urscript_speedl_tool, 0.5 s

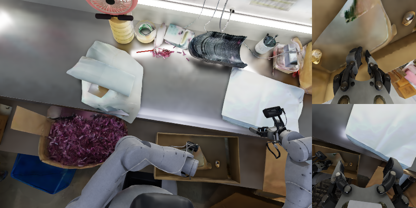R 562 893 69, -9 91 41, 98 0 21, 120. L 266 1155 -140, 28 95 -11, 88 -30 -36, 8. Camera 1071, 6 98 19, 100 -6 0

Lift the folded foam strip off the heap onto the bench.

speedl(in_tool([0.000, 0.000, 0.000, 0.00, 0.00, 0.00]), a=5) # right
rq_move(0) # right
speedl(in_tool([0.001, 0.000, -0.001, 0.00, 0.00, 0.00]), a=5) # left
rq_move(177) # left
